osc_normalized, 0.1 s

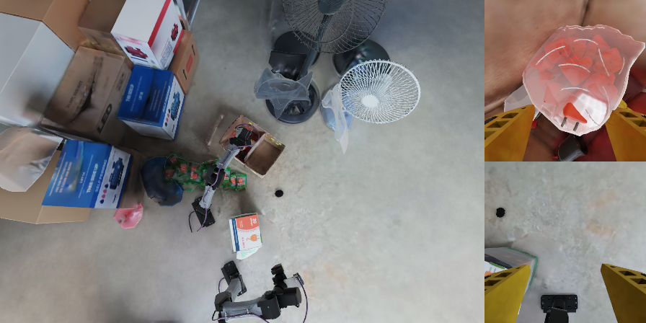R 274 -271 308, 48 0 -88, -1 -100 0, 93. L 431 547 72, 19 37 -91, 93 -36 4, 87. Camera 224 114 1452, 11 21 -97, 89 -45 0

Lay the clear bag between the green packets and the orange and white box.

[0.000, 0.000, 0.000, 0.000, 0.000, 0.000, -1.00, 0.010, 0.009, -0.029, 0.003, -0.005, 0.002, -0.85]
